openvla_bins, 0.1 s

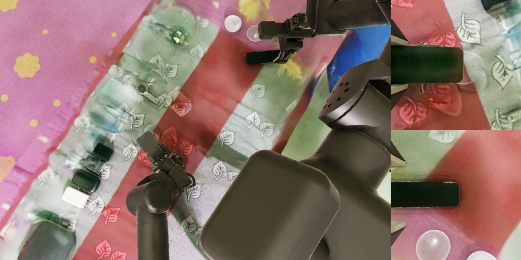R 269 -267 1235, -26 20 95, -10 -98 18, 69. L -93 109 1156, -16 -3 99, 79 -60 11, 48. Camera 1224, 0 -18 -98

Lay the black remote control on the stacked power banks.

128 128 128 128 128 128 163 129 128 130 128 128 127 79
